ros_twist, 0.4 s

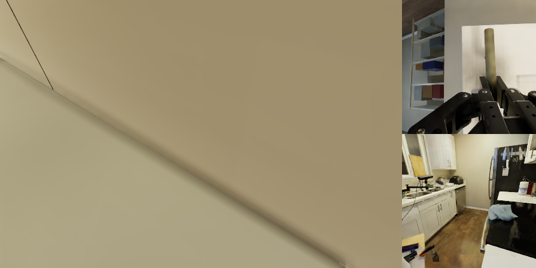R -443 -240 572, -88 -2 -47, 2 -100 1, 13. Camera -106 -1218 1119, 20 72 -66, 96 -26 0

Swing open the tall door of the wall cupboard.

twist: {linear: {x: 0.136, y: -0.016, z: 0.000}, angular: {x: 0.01, y: 0.00, z: -0.22}}
gripper: {position: 0.000}
